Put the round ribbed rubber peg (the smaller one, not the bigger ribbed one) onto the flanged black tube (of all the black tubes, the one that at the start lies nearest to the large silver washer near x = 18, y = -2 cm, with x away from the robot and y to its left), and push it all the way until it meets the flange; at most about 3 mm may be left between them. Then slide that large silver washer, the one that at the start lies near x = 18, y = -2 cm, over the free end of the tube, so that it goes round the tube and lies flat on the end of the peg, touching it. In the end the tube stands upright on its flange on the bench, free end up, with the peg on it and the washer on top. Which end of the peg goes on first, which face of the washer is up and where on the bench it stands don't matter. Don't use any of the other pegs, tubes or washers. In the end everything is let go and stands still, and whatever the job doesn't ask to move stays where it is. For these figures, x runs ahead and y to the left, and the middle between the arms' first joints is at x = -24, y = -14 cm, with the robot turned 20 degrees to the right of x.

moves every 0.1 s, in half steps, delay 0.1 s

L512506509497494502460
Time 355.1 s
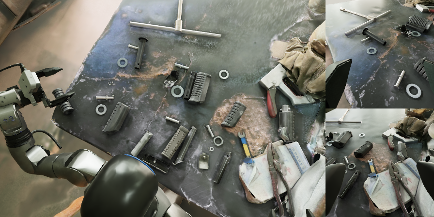C576 R577660227504533594600505494082e541666179 L434678317581526553554503416082e409685257

L524512518491488505460
L555528535484478512470
L576538548479468515489
L596548558473460518500
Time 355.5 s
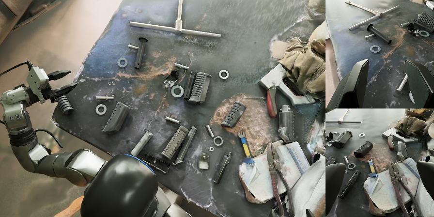C576 R577660227504533594600505494082e541666179 L439681322574532559562501422040e410686260

L600558560470456520500e544518597
L599568558466454522500e566518614
L598576554463454524500
L601578550466456525500
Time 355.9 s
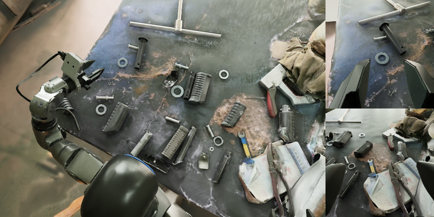C576 R577660227504533594600505494082e541666179 L455687335552545573582497443038e418689276

L604578553467452524500
L605570554472450519500e571482567
L593568553473450518500e594492563
L567556540481460515500
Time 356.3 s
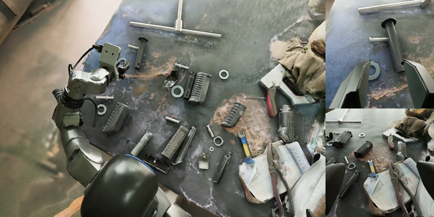C576 R577660227504533594600505494082e541666179 L472698345525561575595501468038e431688289

L548542530486472512500
L515518519496482509500
L509502511500492504500
L503492505
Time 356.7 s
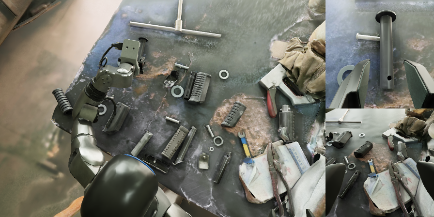C576 R577660227504533594600505494082e541666179 L479706349509568572598505483038e442689294

L506488503
L506484503
L506484503
L506488503
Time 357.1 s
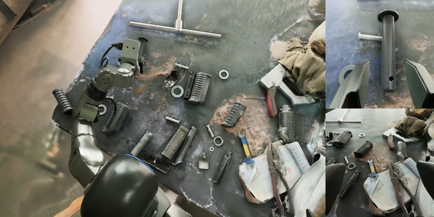C576 R577660227504533594600505494082e541666179 L479706349508568573598506484038e442689294

L504492502
L503496501
hold
hold
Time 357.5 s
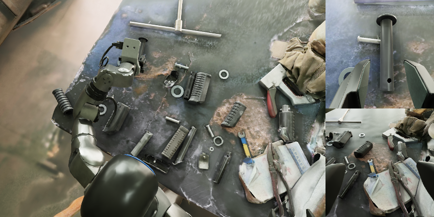C576 R577660227504533594600505494082e541666179 L479704349508567573598506483038e443688295

L502506499496500500500
L502510499491500501500
L500524500481500504500
L500536500472500504500
L501542502473500506500
L502544503480500505500e527506503
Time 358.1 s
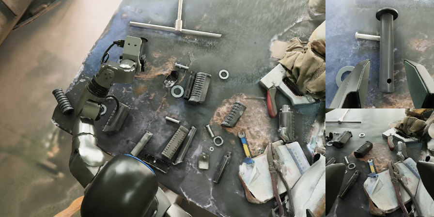C576 R577660227504533594600505494082e541666179 L479708350506574567598506484038e445687296

L502538503488500503500e524514498
L498530508
L492514509
L496512505
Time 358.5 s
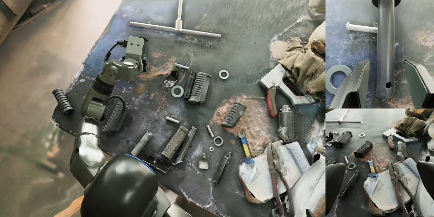C576 R577660227504533594600505494082e541666179 L480714350505579561598506483038e448688296

L498508501500500500462
L497506499500500500462
L499506498498500501476
L499506498498500501481
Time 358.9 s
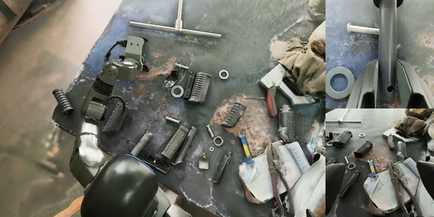C576 R577660227504533594600505494082e541666179 L480714351505578562598506483020e448688296

L499506498498500501481
L499504498498500501481
L499504498
L499504498
L501488497499504503490
L501474495500508504490
L502452492504526514490e510474513
L505432493509540520490e504456519
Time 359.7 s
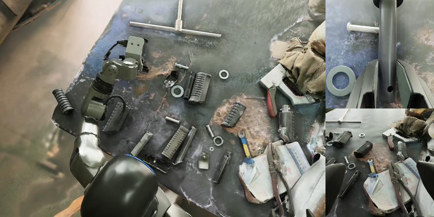C576 R577660227504533594600505494082e541666179 L480713350505579561597509480020e449686297

L507430492513558530490
L505442488515568538490
L508458482515576542490
L502462480520574546490
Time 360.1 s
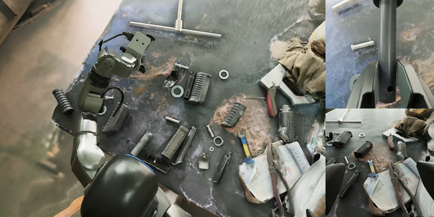C576 R577660227504533594600505494082e541666179 L482701349515577562582526449020e447677300

L508466477522576545490
L512470477523576544490
L511476480527576542490
L515484475527578542490
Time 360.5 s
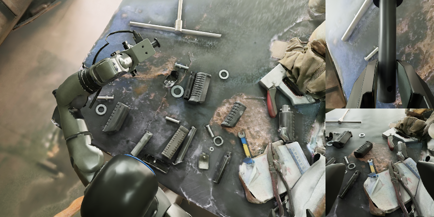C576 R577660227504533594600505494082e541666179 L482693346524573563544550425020e439663299

L515484475529578541490
L517480474532578539490
L518480476536576539490
L518478476538576538490
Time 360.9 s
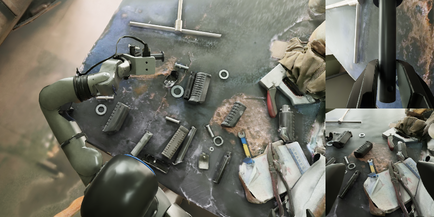C576 R577660227504533594600505494082e541666179 L485690342536571561494566426020e433656295

L520478475540576537490
L520478475543574535490
L520480475546574536490
L520482475548574535490
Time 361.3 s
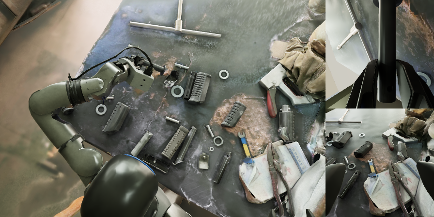C576 R577660227504533594600505494082e541666179 L488688337547568557451573453020e428655291

L518484476550572534490
L517488474551572533490
L515492475553570532490
L514496476553570532490
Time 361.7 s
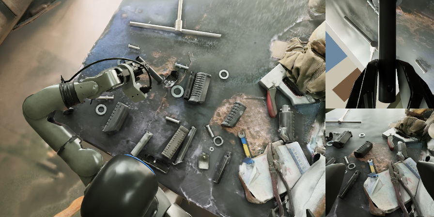C576 R577660227504533594600505494082e541666179 L492686332557563552426567500020e425654288

L513500479556568532490
L512504481556566532490
L508506486558562533490
L506508487558560533490
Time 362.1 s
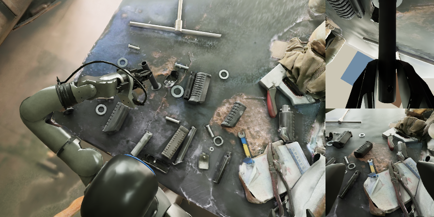C576 R577660227504533594600505494082e541666179 L495687327566560546425544550020e423654287

L505514488556554532490
L507518489553550532490
L506518494541536523490
L505516497529524513490
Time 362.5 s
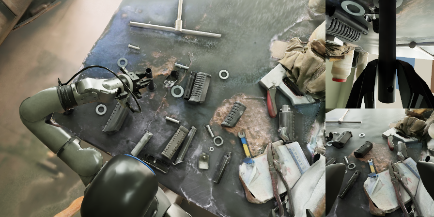C576 R577660227504533594600505494082e541666179 L496691323569560542441511580020e423655287

L503508498515510505490
L505498501507504500490
L504494502
L502494503
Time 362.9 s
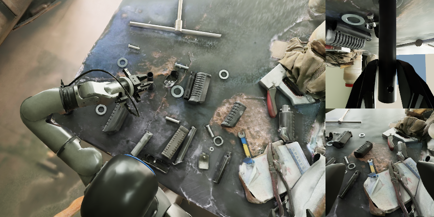C576 R577660227504533594600505494082e541666179 L496693322569560541447502585020e423655287

L500494504
L501494506
L500494504
L500494504
L501496502
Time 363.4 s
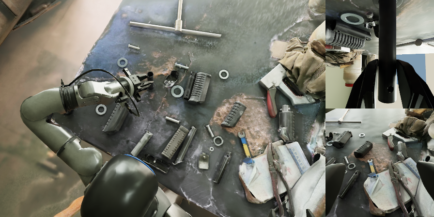C576 R577660227504533594600505494082e541666179 L497693323569559542447502585020e423655287

hold
hold
hold
Le498522504
Le495552507
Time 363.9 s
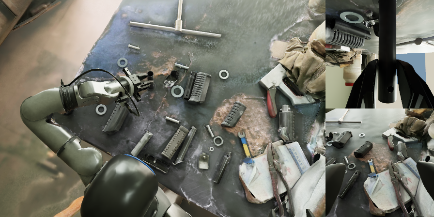C576 R577660227504533594600505494082e541666179 L496694323569560541447502585020e423657288

L505484501505502497490e498574513
L510464506510502494490e505582513
L506468503510504497490e514578513
L500472507510500497490e523574512
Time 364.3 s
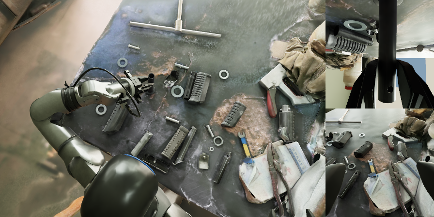C576 R577660227504533594600505494082e541666179 L497695322570560539448504585020e423668289

L489496509e518556508
L486514504496496505490
L486516504496496505490
L495514499
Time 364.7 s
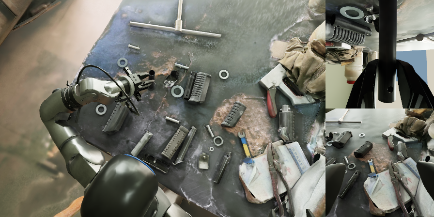C576 R577660227504533594600505494082e541666179 L497691323570558542448501585020e426674291

L498508497
hold
hold
hold
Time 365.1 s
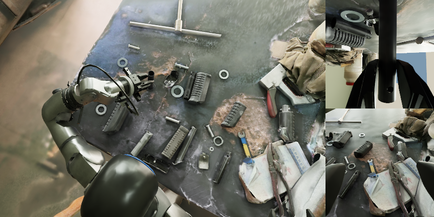C576 R578660227504533594600505494082e541666179 L497692323570559541448502585020e426676291

hold
hold
hold
L500504504
L502506508502500499490
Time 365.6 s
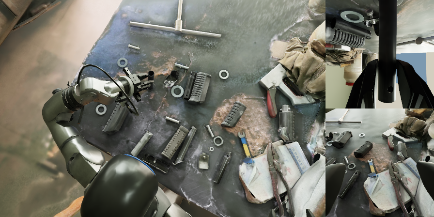C576 R578660227504533594600505494082e541666179 L497693323570559541448502585020e426677291

L504510519504500495490
L505512525506500494490
Re489486493 L504508528506498494490
Re489484493 L504506523507498496490
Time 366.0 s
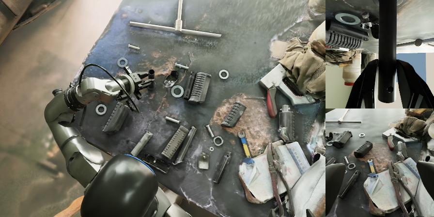C576 R578661227504533594600505494082e540666179 L497695326570557542447502585020e427679290

R498496501 L503508510
R500494500 L502508503
R502500499 L503504501500502500531
L503502498500502500531
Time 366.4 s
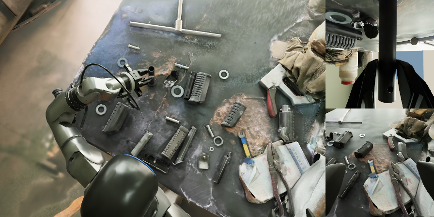C576 R577660227503532595600505495082e539665178 L497696328571555544446501584022e427680290

R492508514 L502502499500502500525
R485516530e488500491 L503500498500502500506
R462532566498496489500e488520491 L500498496
R446544594500490479500 L494498494
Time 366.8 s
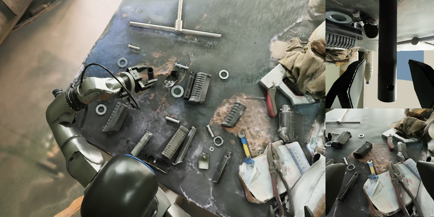C576 R576662230505532594600504493082e539666177 L497696328571555544446501584049e427680290

R425548618503480461500 L477486484
R417556624503474450500 L463474475498500501500
R409552627508468438500 L435458464489490502500
R406550626511466431500 L419450457479480500500
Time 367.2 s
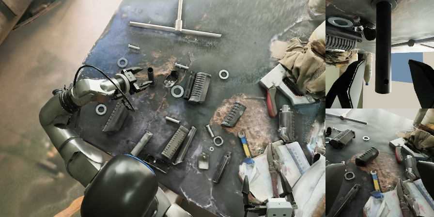C576 R565670250502528596598481504082e539673178 L492695326569558544445502583049e422677287

R400544623518464427500 L404450454467466498500
R395542621520462426500 L400446454462456494500
R389538615523464424500 L393454458459448494500
R387536612525466423500 L389460460459444494500
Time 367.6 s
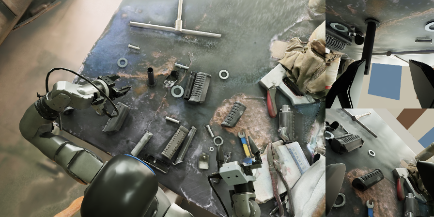C576 R551676272493519598578440518082e547676186 L473691319556569546427516566049e414672278

R386534603529468423500 L387472464462440494500
R393538594530472425500 L386482467465438495500
R402556587528480428500 L389496467469434495500
R392572588524482421500 L390506469470434496500
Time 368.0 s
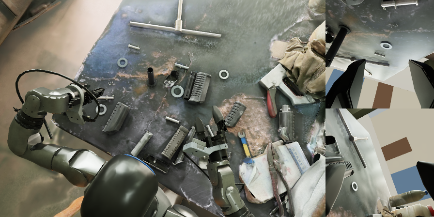C576 R532675292478501598539408510082e558672207 L451688314538580547408528528049e408671267

R402560578527488415500 L396520468471430498500e481484423
R405538576535490413500 L400528468473430502500e486478425
R408526569532494419500 L409534470480430502500
R411518565530498427500 L422534473486434504500
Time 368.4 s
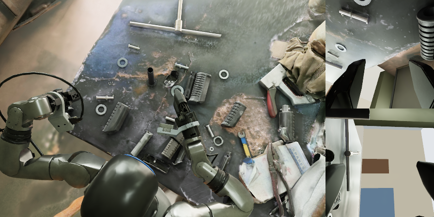C576 R513682307467498594494400495082e556685232 L431693309519588544406529482049e405670255

R432510551522502450500 L442534476487448505500
R452504537516502468500 L458530480488462507500e500478463
R479496519511502482500 L479520487493480504500e499474475
R488486507508500491500 L489512493495490503500
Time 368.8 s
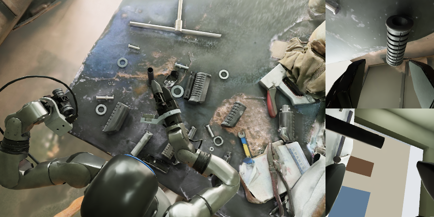C576 R502686316466498594467407487082e549687245 L421698305504591542415525454049e405671248

R496482500507500496500
R493480500508498498500 L495502496
R490478499508498498500 L497504495
R490478499509496499500 L497504495
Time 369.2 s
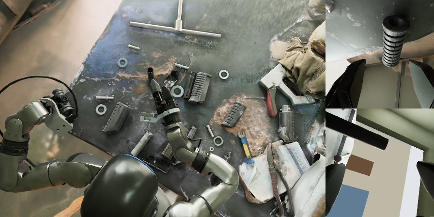C576 R502686317467499594465407487082e548687246 L421698305503591542416525452049e405669247

R495484499506498499500 L498502497
R496490498
R497492499
hold
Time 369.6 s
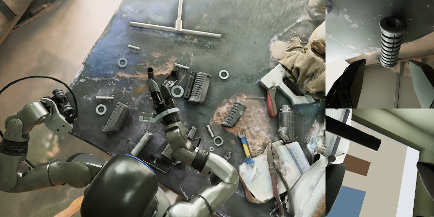C576 R501684316466497594464408484082e548687246 L420699305502591541416524451049e405668246

hold
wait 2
L500510500
L500518500
L499538503
